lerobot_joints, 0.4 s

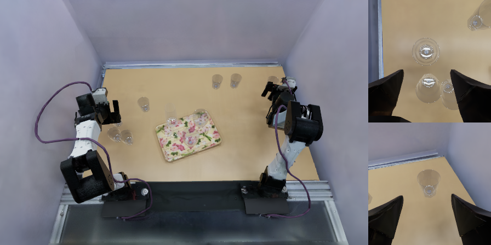R joints -15 113 44 68 0 0, 493 -437 121, 97 -26 -4, -26 -97 0, 83. L joints 20 74 49 -22 13 12, 325 393 131, 69 2 -72, 5 -100 2, 83. Camera -160 35 948, 48 1 -88, -1 -100 -1
{"right_j1.pos": -15.5, "right_j2.pos": 112.9, "right_j3.pos": 43.7, "right_j4.pos": 68.4, "right_j5.pos": -0.1, "right_j6.pos": 0.3, "right_grip.pos": 99, "left_j1.pos": 20.1, "left_j2.pos": 73.7, "left_j3.pos": 48.8, "left_j4.pos": -21.5, "left_j5.pos": 13.0, "left_j6.pos": 12.4, "left_grip.pos": 100}

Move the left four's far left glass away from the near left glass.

{"right_j1.pos": -15.5, "right_j2.pos": 112.9, "right_j3.pos": 43.7, "right_j4.pos": 68.4, "right_j5.pos": -0.1, "right_j6.pos": 0.3, "right_grip.pos": 100, "left_j1.pos": 20.4, "left_j2.pos": 75.1, "left_j3.pos": 48.1, "left_j4.pos": -19.5, "left_j5.pos": 13.0, "left_j6.pos": 13.5, "left_grip.pos": 100}
